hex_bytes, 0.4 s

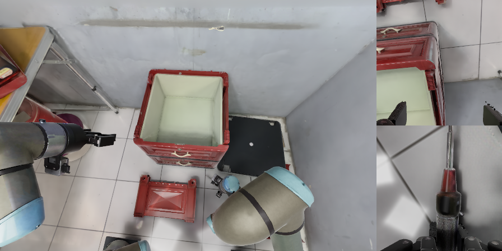R 173 1118 57, 0 100 0, 61 0 79, 25. L -308 490 192, 9 91 41, -98 0 22, 88. Camera 1135, -4 91 41, 100 4 0

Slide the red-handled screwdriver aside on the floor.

4AE8827F8800800800FF3800800800800800800000
